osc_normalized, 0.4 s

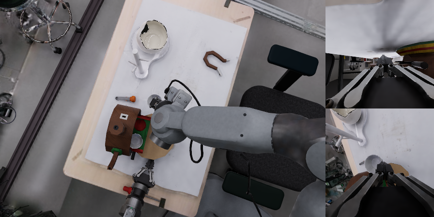R 482 -336 171, 24 -16 -96, -97 -13 -22, 5. L 383 -159 36, 24 -85 -47, 96 28 0, 0. Camera 399 -233 1037, 8 -11 -99, -78 -62 1

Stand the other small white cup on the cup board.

[-0.185, 0.395, 0.090, -0.067, -0.093, 0.382, 1.00, 0.000, 0.000, 0.000, 0.000, 0.000, 0.000, 1.00]
